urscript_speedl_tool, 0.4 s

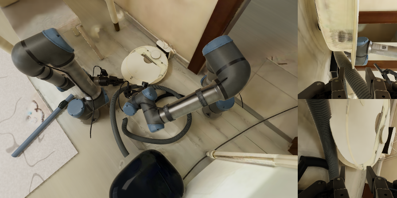R -30 882 418, 26 62 74, 18 -79 59, 34. L -221 953 494, 100 2 1, 2 -100 0, 34. Camera 1038, -1 94 34, 100 1 0

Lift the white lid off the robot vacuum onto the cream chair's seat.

speedl(in_tool([0.027, -0.016, 0.008, -0.23, -0.10, 0.04]), a=5) # right
rq_move(156) # right
speedl(in_tool([0.000, 0.000, 0.000, 0.00, 0.00, 0.00]), a=5) # left
rq_move(156) # left
